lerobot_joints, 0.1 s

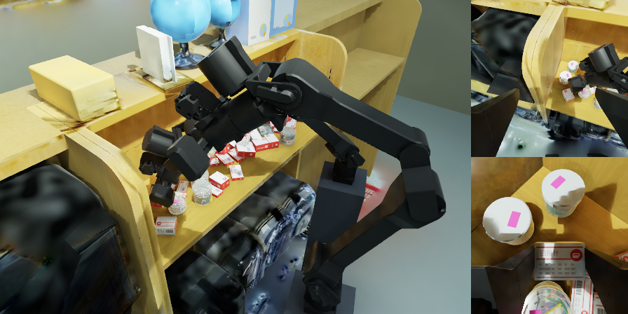R joints 36 137 113 -33 9 12, 491 94 49, 52 19 -83, 36 -93 1, 48. L joints 3 65 86 -61 2 3, 297 241 345, 77 1 -64, 0 -100 -1, 86. Camera 35 667 697, 28 -75 -60, -94 -35 0
{"right_j1.pos": 35.9, "right_j2.pos": 137.0, "right_j3.pos": 112.6, "right_j4.pos": -33.1, "right_j5.pos": 8.5, "right_j6.pos": 11.9, "right_grip.pos": 56, "left_j1.pos": 3.2, "left_j2.pos": 64.6, "left_j3.pos": 85.8, "left_j4.pos": -61.0, "left_j5.pos": 2.0, "left_j6.pos": 2.7, "left_grip.pos": 100}

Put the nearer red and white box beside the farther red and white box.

{"right_j1.pos": 35.3, "right_j2.pos": 140.0, "right_j3.pos": 118.5, "right_j4.pos": -38.9, "right_j5.pos": 5.4, "right_j6.pos": 8.5, "right_grip.pos": 50, "left_j1.pos": 3.2, "left_j2.pos": 64.6, "left_j3.pos": 85.8, "left_j4.pos": -61.0, "left_j5.pos": 2.0, "left_j6.pos": 2.7, "left_grip.pos": 100}
